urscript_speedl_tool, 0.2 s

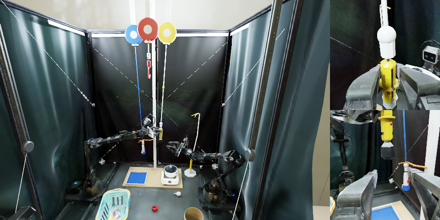R 34 627 1147, -90 -32 31, 33 -1 94, 49. L -29 509 1166, 88 0 48, 48 3 -88, 20. Camera 1026, 0 28 96, 100 -1 0

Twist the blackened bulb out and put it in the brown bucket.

speedl(in_tool([-0.007, -0.005, 0.028, 0.04, 0.02, -0.01]), a=5) # right
rq_move(45) # right
speedl(in_tool([0.000, 0.000, 0.000, 0.00, 0.00, 0.00]), a=5) # left
rq_move(255) # left
